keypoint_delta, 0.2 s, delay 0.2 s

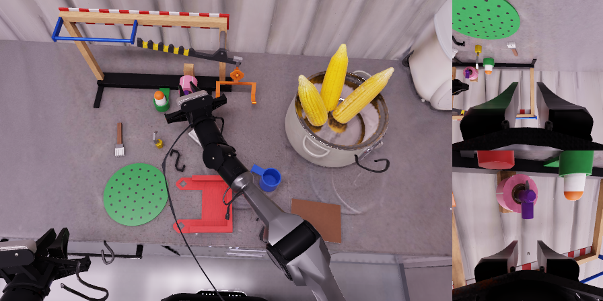R -91 644 464, -40 8 91, -92 -2 -40, 24. L -321 599 77, -6 57 82, -100 -1 -7, 19. Camera 772, 2 91 40, 100 -2 0

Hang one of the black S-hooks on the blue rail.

R498459436462549479455538452 L500500500495500499504500500
